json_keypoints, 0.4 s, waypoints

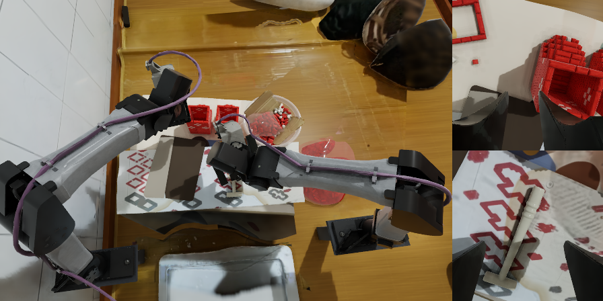R 234 -25 54, 51 17 -84, 32 -95 0, 87. L 402 129 105, 63 -2 -78, 7 -99 9, 34. Camera 46 25 741, 33 -4 -94, -12 -99 0
{"right": {"points": [172.6, -45.4, 154.9, 216.9, 25.7, 53.7, 251.3, -75.7, 54.1]}, "left": {"points": [326.2, 132.0, 197.9, 403.7, 102.6, 107.0, 400.0, 155.8, 102.5]}}

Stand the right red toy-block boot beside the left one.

{"right": {"points": [172.7, -45.4, 154.4, 217.0, 25.5, 53.0, 251.3, -75.8, 53.6]}, "left": {"points": [326.8, 146.2, 217.1, 405.0, 115.3, 127.3, 401.6, 168.8, 122.1]}}
